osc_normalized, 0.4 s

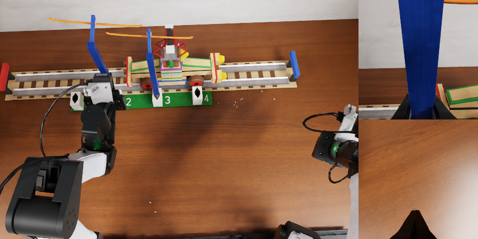R 223 -354 185, 35 -16 -92, -42 -91 0, 0. L 457 208 169, 100 0 -8, 0 -100 1, 16. Camera 29 22 899, 37 -1 -93, -4 -100 0

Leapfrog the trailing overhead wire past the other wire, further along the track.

[0.000, 0.000, 0.000, 0.000, 0.000, 0.000, 1.00, -0.106, -0.206, -0.043, 0.007, 0.103, -0.005, 1.00]
